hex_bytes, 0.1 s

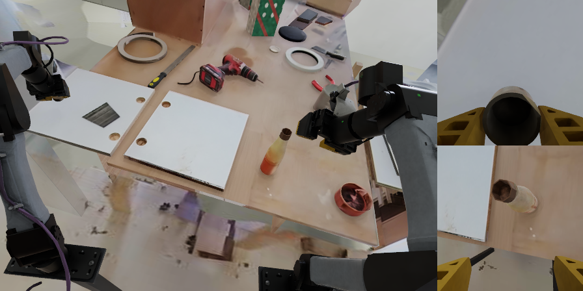R 290 428 384, -22 86 45, 94 31 -15, 62. L -487 625 654, -8 92 39, 94 -6 33, 36. Camera 706, 10 78 62, 99 -13 0

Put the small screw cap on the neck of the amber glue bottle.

7DE7A485D8587C78695427AB87B7C578683C7E6C9C
